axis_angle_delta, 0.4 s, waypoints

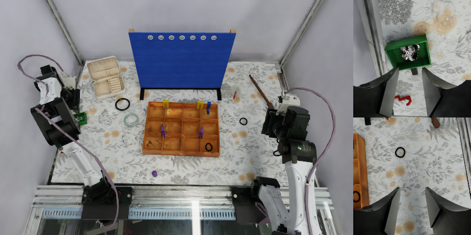R 228 -336 222, 80 -11 -60, -14 -99 -1, 41. L 373 507 77, 25 1 -97, 3 -100 0, 39. Camera -176 25 981, 50 0 -87, 0 -100 0

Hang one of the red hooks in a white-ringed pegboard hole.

right rotation: -0.03 -0.89 -0.46 0.1; gripper: 4.1
left position: -4.3 -2.7 4.3; rotation: 0.27 0.20 0.94 21.4; gripper: 3.8
